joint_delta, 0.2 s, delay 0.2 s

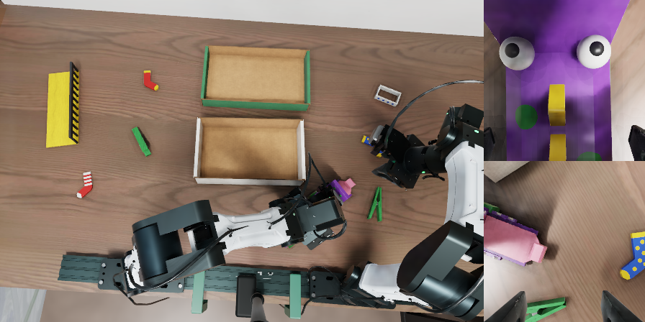R joints -22 91 68 -65 -25 -84, 283 -295 135, 19 37 -91, 88 -48 -1, 48. L joints -71 112 63 -17 -9 -17, 171 -144 32, 29 -34 -89, -78 -63 -1, 89. Camera 10 23 925, 31 1 -95, 6 -100 1

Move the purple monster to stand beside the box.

R500500500500500500499 L500499495509502501458
